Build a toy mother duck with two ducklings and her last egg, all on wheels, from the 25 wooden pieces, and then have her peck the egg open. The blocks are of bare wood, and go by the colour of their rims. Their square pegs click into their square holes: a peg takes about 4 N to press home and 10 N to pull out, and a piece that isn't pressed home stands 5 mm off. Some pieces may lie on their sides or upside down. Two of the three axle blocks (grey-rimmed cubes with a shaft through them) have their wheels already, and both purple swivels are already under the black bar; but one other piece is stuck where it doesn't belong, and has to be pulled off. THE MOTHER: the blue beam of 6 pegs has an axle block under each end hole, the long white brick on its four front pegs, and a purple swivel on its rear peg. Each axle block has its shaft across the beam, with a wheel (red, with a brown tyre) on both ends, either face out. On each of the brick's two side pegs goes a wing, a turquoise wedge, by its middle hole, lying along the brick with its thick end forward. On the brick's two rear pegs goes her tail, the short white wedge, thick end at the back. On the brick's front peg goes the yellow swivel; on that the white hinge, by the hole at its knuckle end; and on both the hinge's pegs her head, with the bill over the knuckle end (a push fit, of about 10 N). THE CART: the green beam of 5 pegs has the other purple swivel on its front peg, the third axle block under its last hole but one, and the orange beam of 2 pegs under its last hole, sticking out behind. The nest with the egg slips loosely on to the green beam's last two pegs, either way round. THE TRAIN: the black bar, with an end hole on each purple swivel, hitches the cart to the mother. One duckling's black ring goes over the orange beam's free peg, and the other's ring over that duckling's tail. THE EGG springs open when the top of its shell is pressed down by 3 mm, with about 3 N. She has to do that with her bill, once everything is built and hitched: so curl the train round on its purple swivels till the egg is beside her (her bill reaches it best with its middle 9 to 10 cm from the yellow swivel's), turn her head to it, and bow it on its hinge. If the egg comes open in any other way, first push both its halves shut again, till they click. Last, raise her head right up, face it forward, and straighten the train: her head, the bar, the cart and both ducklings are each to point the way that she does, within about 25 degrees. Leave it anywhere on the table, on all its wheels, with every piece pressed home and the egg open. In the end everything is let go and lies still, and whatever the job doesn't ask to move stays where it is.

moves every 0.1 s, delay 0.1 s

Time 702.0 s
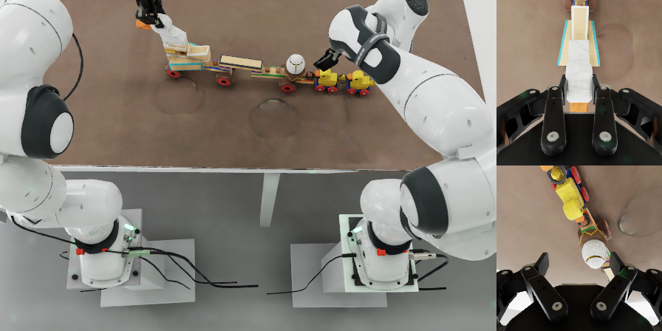C569 R552753429461588525446500416086e589659300 L443737446522598495484499401032e400660333

L500503499
L500505499
L499507498
L499508498499500500490
L499508498
L499509497
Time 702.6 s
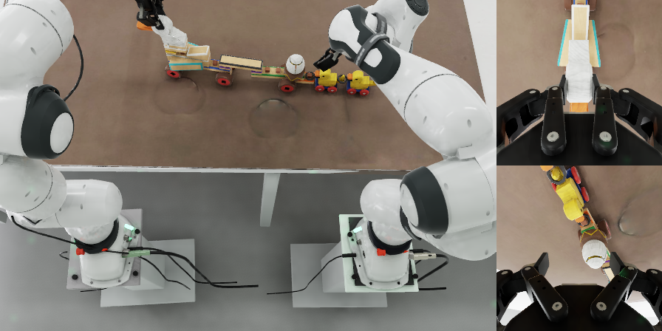C569 R552753429461588525446500416086e589659300 L443739446521598496484499401032e400660333

L499511497498501500490
L499513497
L499514497
L499513497
L499511497
